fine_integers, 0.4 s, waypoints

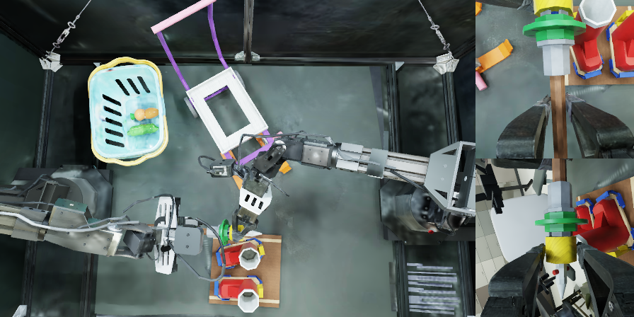R -60 14 193, -77 42 -47, 41 -23 -88, 32. L -62 111 168, -1 -59 -80, -100 1 0, 12. Camera 3 7 866, 15 2 -99, 1 -100 -1
-6008,1363,19340,-18314,-10878,6522,3170,-6185,11103,16789,18483,-18612,6056,1171

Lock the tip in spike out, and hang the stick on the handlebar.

-5675,1524,19284,-16908,-7682,8581,0,-5806,10783,17049,18479,-18524,6231,0
